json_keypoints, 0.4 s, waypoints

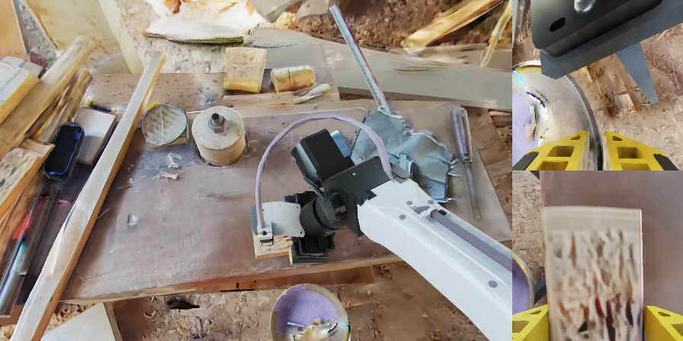R 247 -60 52, -5 33 -94, 100 5 -3, 57. L 29 -76 -26, 14 -72 -67, -89 21 -41, 9. Camera 120 10 645, 40 -2 -92, -4 -100 0
{"right": {"points": [252.4, -99.8, 165.0, 208.5, -62.3, 53.0, 285.2, -58.6, 50.6]}, "left": {"points": [12.1, 10.6, 55.1, 15.9, -73.3, -31.9, 41.8, -79.5, -19.9]}}

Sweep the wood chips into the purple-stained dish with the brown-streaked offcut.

{"right": {"points": [292.7, -104.1, 166.8, 254.4, -65.5, 54.7, 320.7, -61.6, 53.1]}, "left": {"points": [3.5, 14.6, 103.1, 18.4, -75.1, 24.2, 36.7, -76.9, 32.2]}}
